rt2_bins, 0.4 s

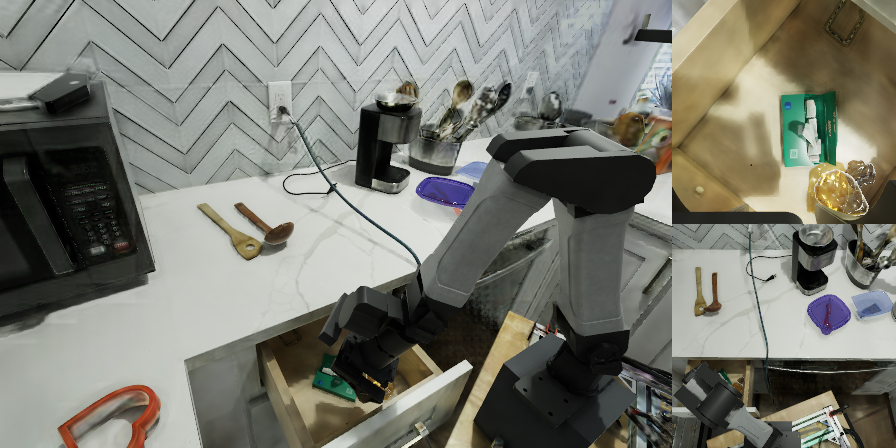R 192 248 -104, 36 24 -90, 62 -79 4, 58. Camera -73 503 474, 72 -44 -53, -49 -87 5

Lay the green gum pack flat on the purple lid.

0 135 132 125 135 121 129 56
